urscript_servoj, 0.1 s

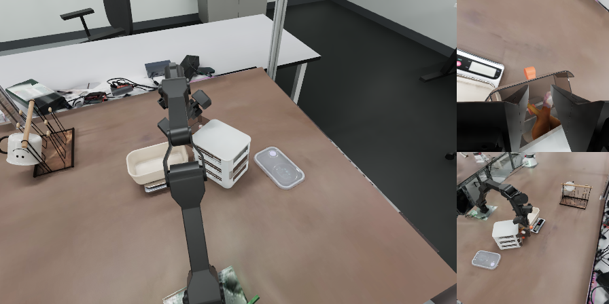R joints -11 134 132 -59 7 -32, 551 -130 154, 45 -21 -87, 25 -91 34, 30. Camera -120 -1 736, 62 -26 -74, -39 -92 0
servoj([-0.1968, 2.3393, 2.2952, -1.0238, 0.1136, -0.5613])
rq_move(166)

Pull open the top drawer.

servoj([-0.1897, 2.3693, 2.3397, -1.0160, 0.0898, -0.5601])
rq_move(167)
